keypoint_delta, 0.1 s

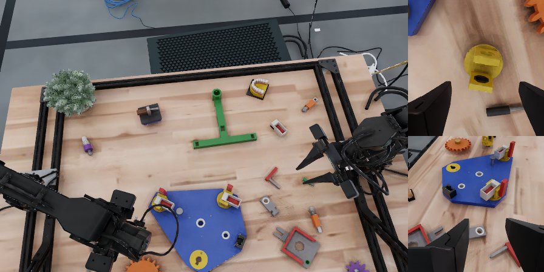R 228 715 222, -80 54 -28, -33 0 95, 33. L -228 808 102, -4 100 6, -26 5 -96, 57. Camera 884, -1 91 41, 100 2 0

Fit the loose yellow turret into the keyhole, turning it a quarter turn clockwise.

R500500500499500504501500495 L495498491541504506477493517
